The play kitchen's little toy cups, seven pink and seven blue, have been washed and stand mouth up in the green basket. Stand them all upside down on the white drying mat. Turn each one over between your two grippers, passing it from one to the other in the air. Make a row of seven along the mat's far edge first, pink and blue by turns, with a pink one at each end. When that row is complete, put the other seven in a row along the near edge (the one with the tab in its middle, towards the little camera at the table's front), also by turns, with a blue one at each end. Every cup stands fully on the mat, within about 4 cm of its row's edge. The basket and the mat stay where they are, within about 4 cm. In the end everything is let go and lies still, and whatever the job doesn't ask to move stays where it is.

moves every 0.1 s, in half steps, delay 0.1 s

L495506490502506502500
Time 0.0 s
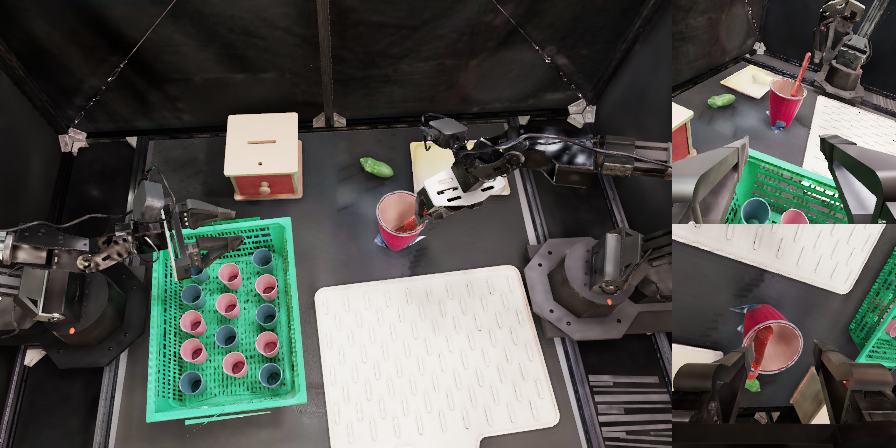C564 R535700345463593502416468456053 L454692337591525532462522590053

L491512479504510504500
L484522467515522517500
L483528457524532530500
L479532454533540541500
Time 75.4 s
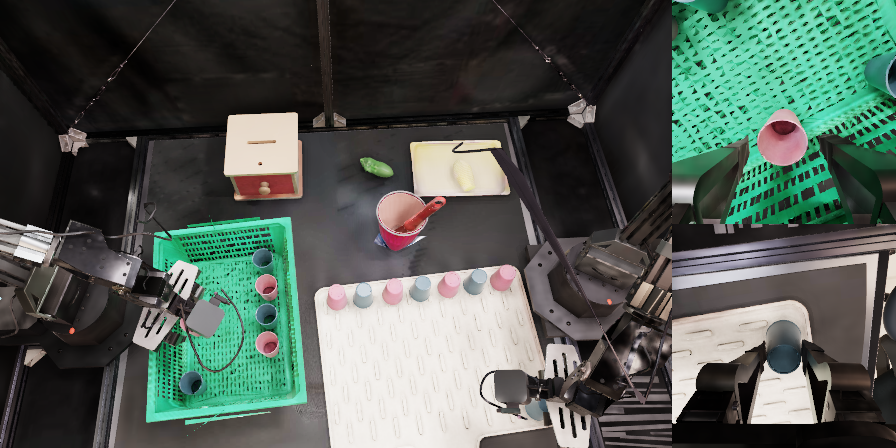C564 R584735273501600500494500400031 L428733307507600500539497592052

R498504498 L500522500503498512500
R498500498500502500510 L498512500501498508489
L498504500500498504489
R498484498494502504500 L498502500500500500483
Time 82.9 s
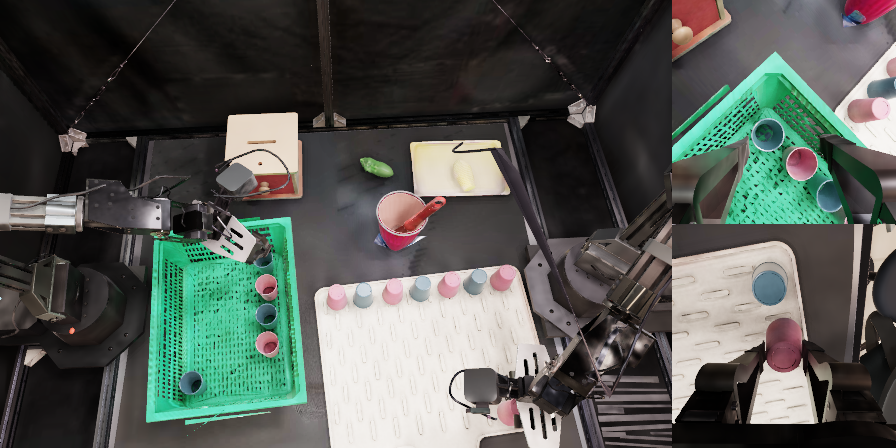C564 R570729271496600495494494400032 L459712339540589523423519561052

L506500506
L504498506
L502498502
hold
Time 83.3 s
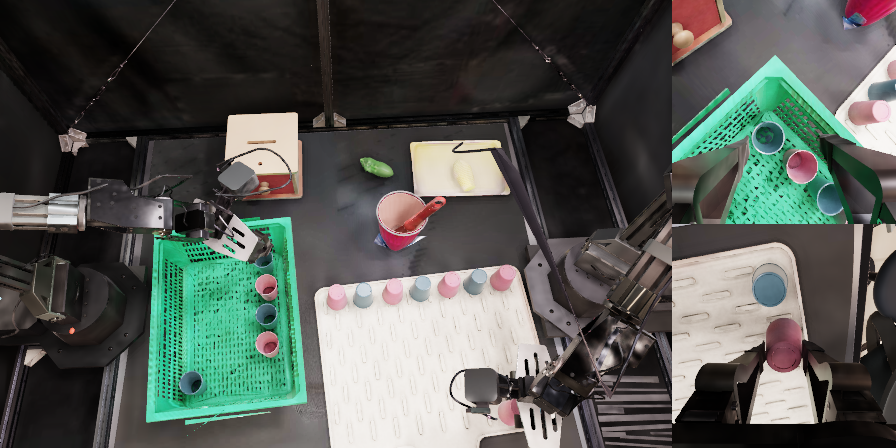C564 R570729271496600495493495400032 L459712339540589523423519561052

hold
hold
R500510500502500498490 L500514500500500506500
R498520500504500496490 L502524500499500508500
R498526498506500494490 L500558500497500520500
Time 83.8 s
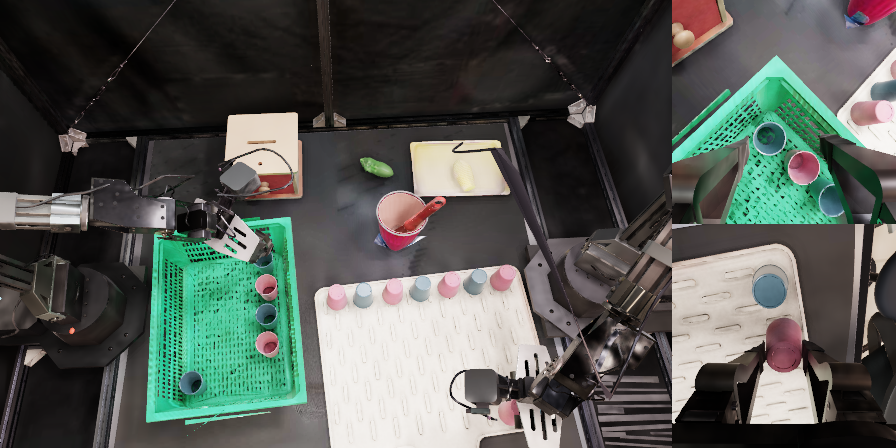C564 R570731271498600497493497400032 L459715340536590523422515561052

R498526500508500495490 L500582498496500528500
R498522500506500496490 L498586498496500528500
R498518500504500496490 L498576498496500526500
R500510500502500498514 L498560498497500520500
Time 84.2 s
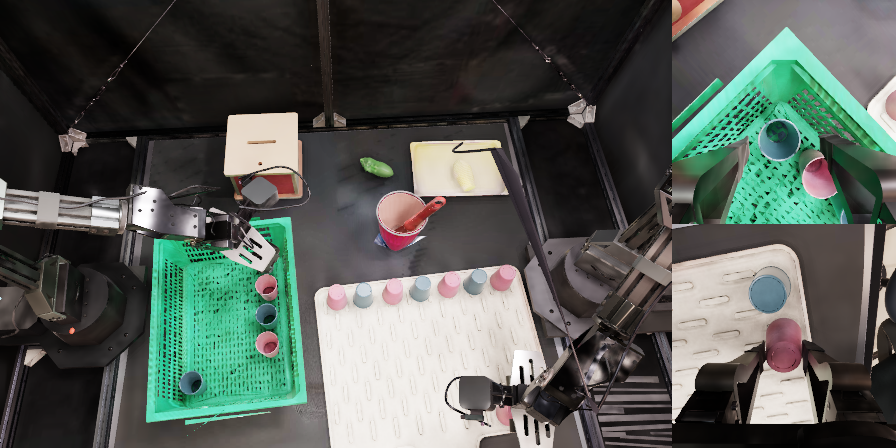C564 R570735271501600501493501400033 L459730340520596521421503561052

R500506500 L498548498497500516500
R498502500500500500510 L498532498497500510500
L498522498497500508500
R498486502496500504500 L498512498500500504489
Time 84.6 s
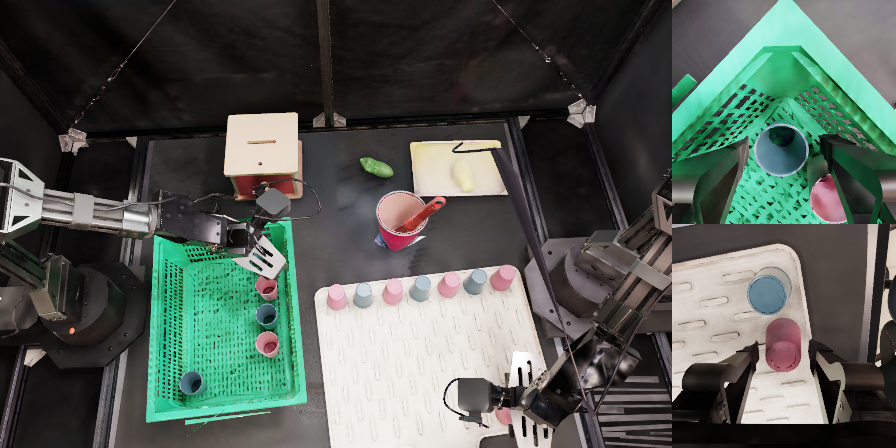C564 R570735270501600501493501400045 L459736339514597520421499561050

R498470500491500507500 L498504500500498502489
R487436511479502518500 L498500500500500500483
R480412523468502526500 L498500498500500500489
R461414545461498541508 L498484498500500494494
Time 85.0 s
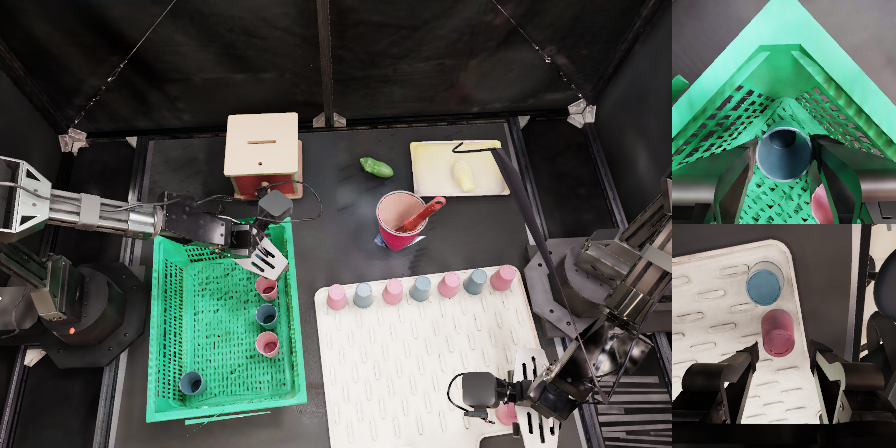C564 R567723271489598486494485401046 L459736340514597520421498561037

R443428560458494551508 L498468498501500490494
R439444566465486562500 L500426498502500474495
R439454566473484566500 L498394496505500462505
R439460564485484571500 L505392492502500442500
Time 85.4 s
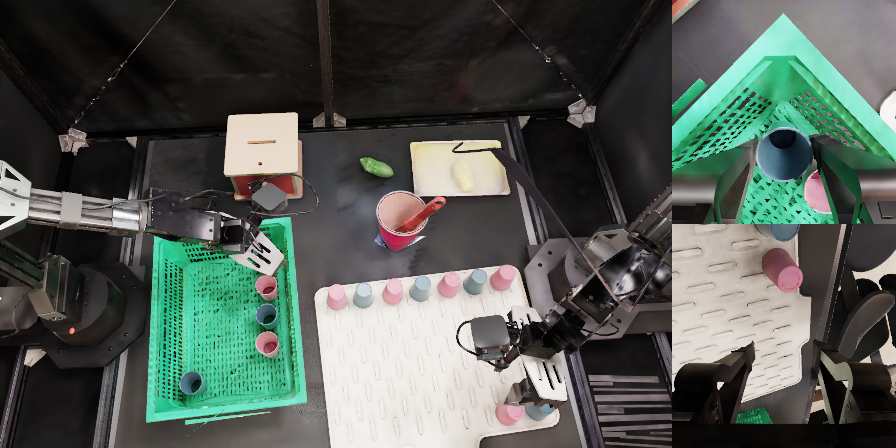C564 R558713280461585465510466406052 L460725340526594522421508561037

R437464566493488574500 L511404487497502430500
R437468566505492575500 L519422481494502421500
R433468569513496573500 L524432480496502419500
R433468567525496570500 L530440474498504422500
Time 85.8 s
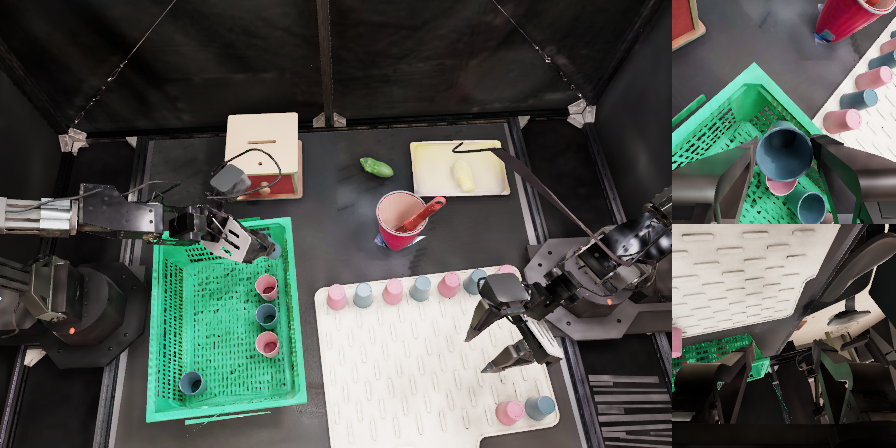C564 R546705290430559460532476408052 L464709337565573519434543561037

R431468571533500569500 L534442470500506424500
R431470571541504563500 L541446465501506430500
R431476571546508558500 L543448461503506434500
R429478571548514552500 L547456459504504442500
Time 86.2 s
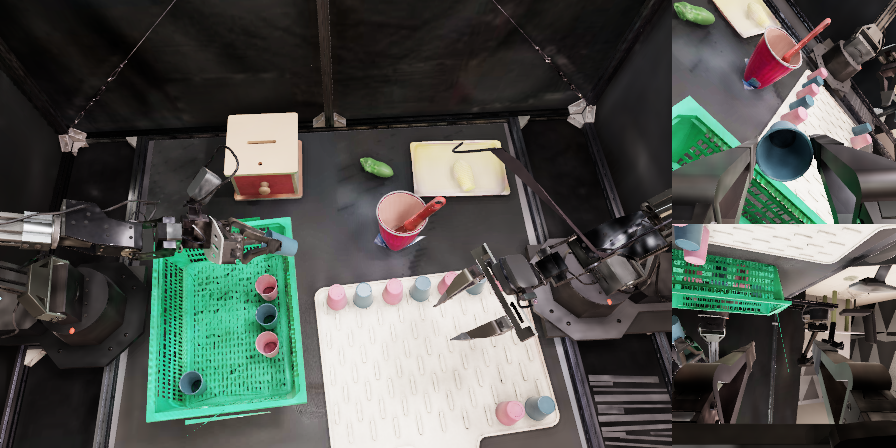C564 R531697302409530471536519409052 L472697331593533517464569562037

R428480573550516550500 L547462461508502446500
R426480573553516546500 L551468464514498449500
R422476573555518544500 L553470464516494451500
R415472570550520536500 L558472468517492455500
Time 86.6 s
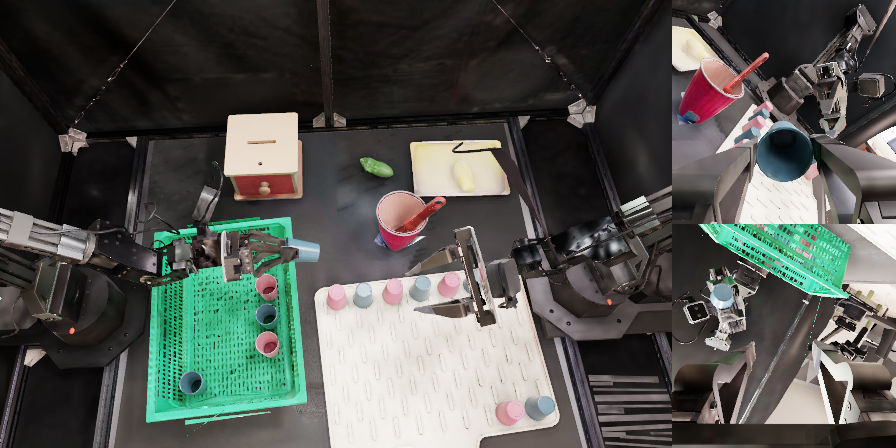C564 R520693313402512484520554418052 L481692326598505519483573566037

R407470565540522531500 L566470473517490459500
R422478548523516520500 L555482482512492473500
R439486534509512511500 L541490491507494482500
R467494518504506504500 L520496495505498492500
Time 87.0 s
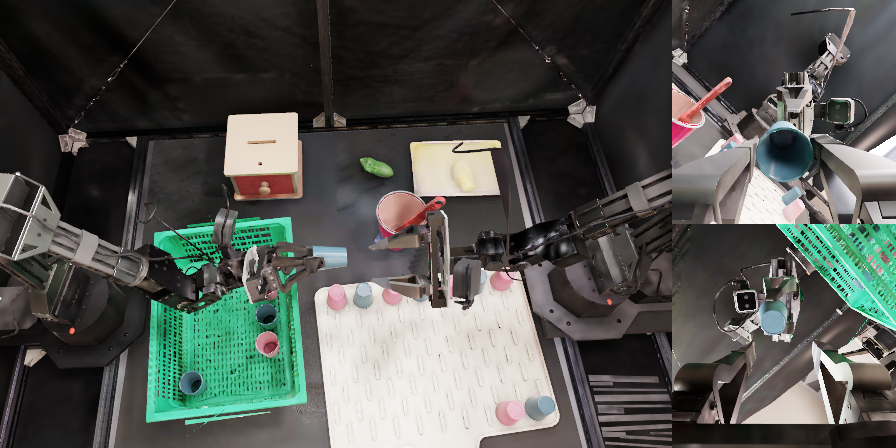C564 R506689321400501494505569428052 L491689322596485523494571570037

R485498511 L506498496
R495498508 L500496496
R497498508 L498496498
R499498508 L496496498
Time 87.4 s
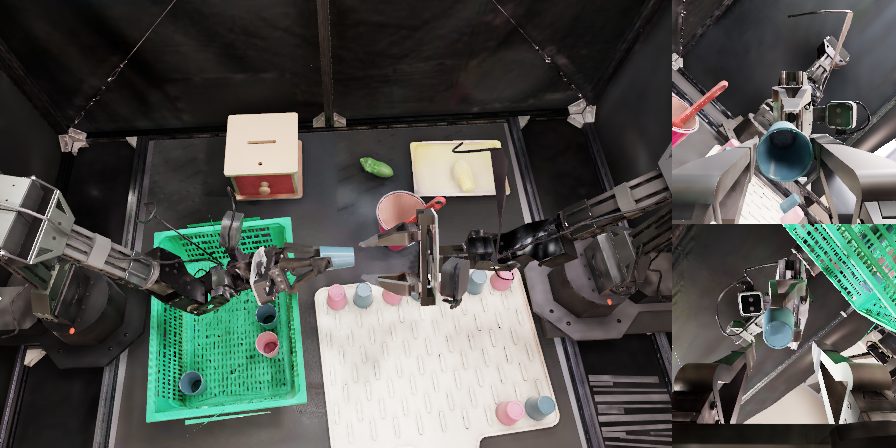C564 R504689321400501494505570429052 L492688322596484523495571571037

R499500508 L496496496
R499500508 L496498498
R500500506
hold
hold
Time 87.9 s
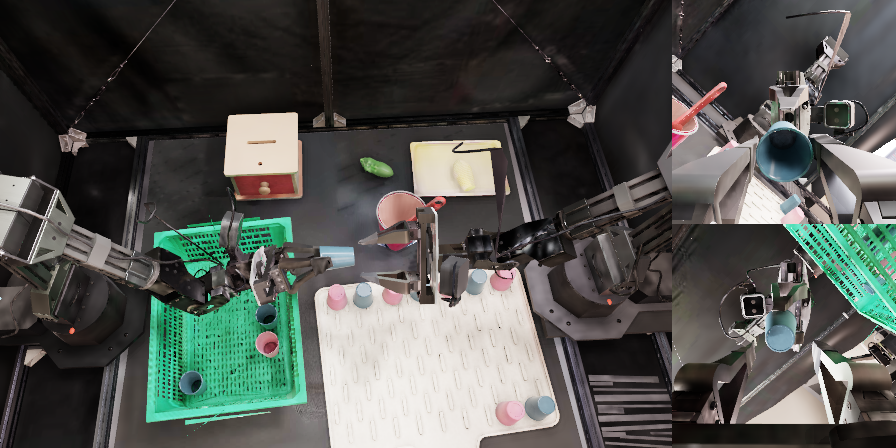C564 R504689322400500495504570428052 L492688322596484523495570571037

hold
hold
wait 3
R484502503500502500500
R467506506500504500500
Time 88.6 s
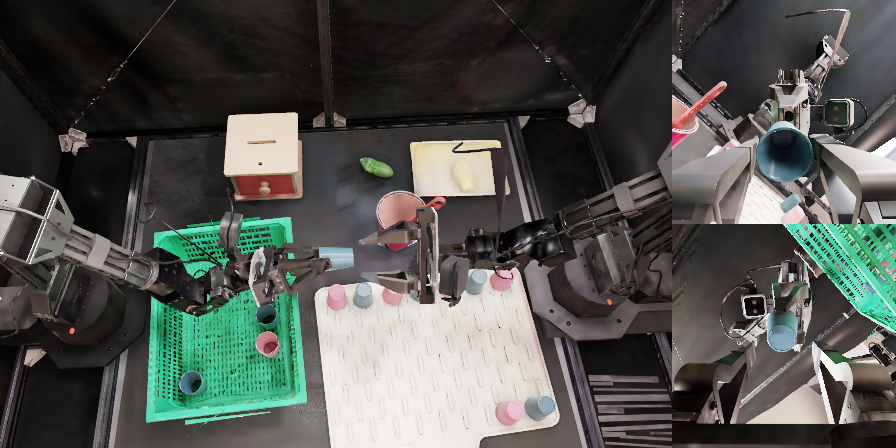C564 R503689322400501495504570429052 L492688322596484523495570571037

R462502503500504500493
R462500501500502502493
R474496498500500502485
R488496499500500502489
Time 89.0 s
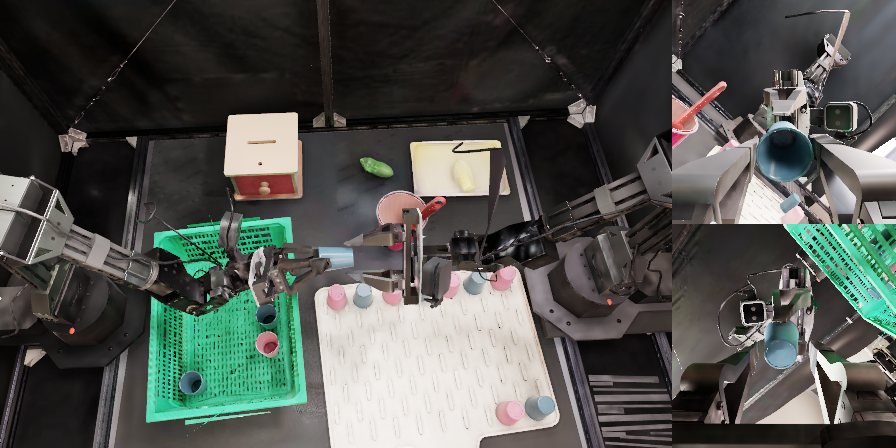C564 R497690322400500497502570429041 L492688322596484523495570571037

R496496500500500500484
R498496498500500500488
R498498498500500500493 L502500500500500500514
R498498498500500500494 L502500500500500500507
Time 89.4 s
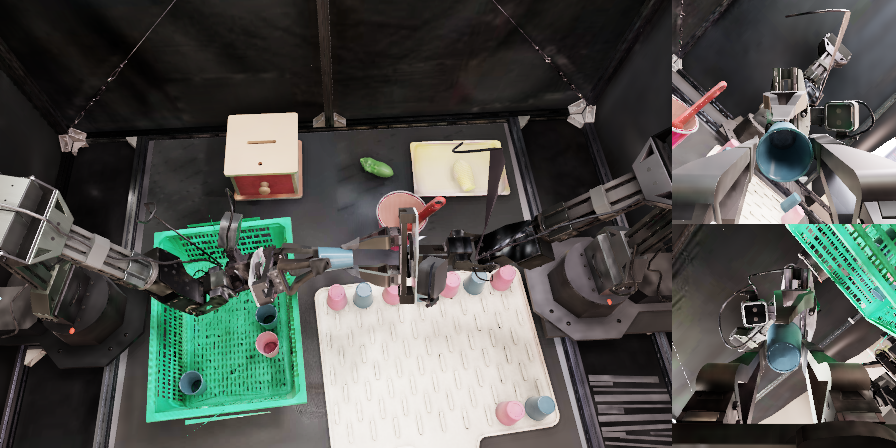C564 R497690323400500498502570429031 L492688322596484523495570571042

R516500495498498500494 L492502497500500502511
R537502491498496498504 L484504495500500502506
R569510461487488487500 L463508487495506510505
R593522431476478474500 L449512480493512516500
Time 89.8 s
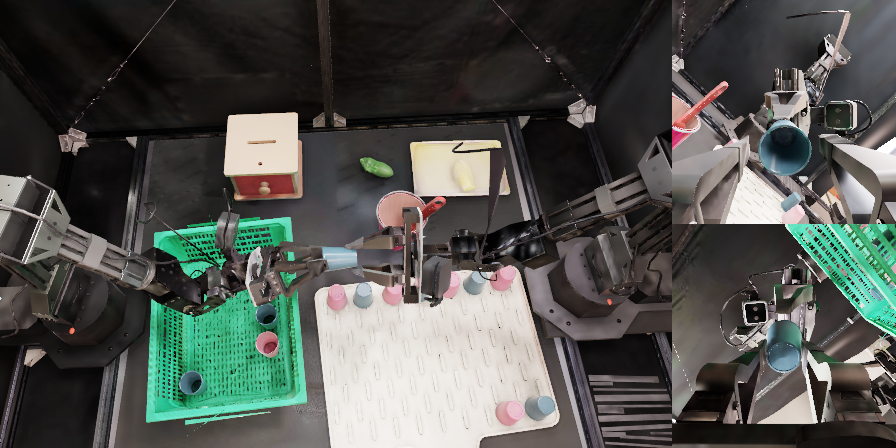C564 R501690321400502496504568427031 L489689321596486523494570571052

R601532413461476459500 L448514476482518525500
R599538413454476448500 L452518472474522532500
R595542413450480440500 L458518471473522538500
R592544417455484435500 L462520473477520540500
